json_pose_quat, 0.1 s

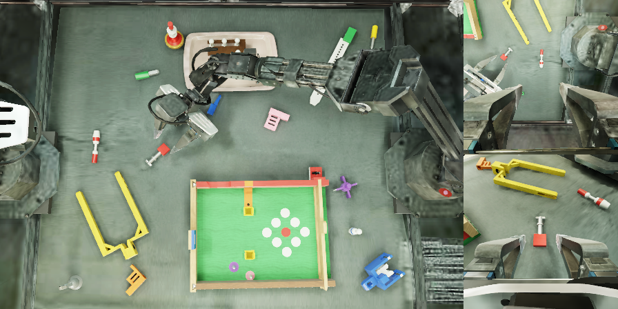R 67 131 32, -60 59 -55, 69 72 1, 44. L 3 294 339, 1 0 -100, 0 100 0, 46. Camera -116 -4 858, 18 -2 -98, 0 -100 2
{"right": {"position": [0.067, 0.131, 0.032], "rotation": [0.438, -0.326, -0.817, -0.183], "gripper": 0.044}, "left": {"position": [0.003, 0.294, 0.339], "rotation": [0.004, 0.000, 1.000, -0.001], "gripper": 0.046}}

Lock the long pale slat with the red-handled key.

{"right": {"position": [0.065, 0.133, 0.015], "rotation": [0.437, -0.330, -0.817, -0.177], "gripper": 0.045}, "left": {"gripper": 0.045}}
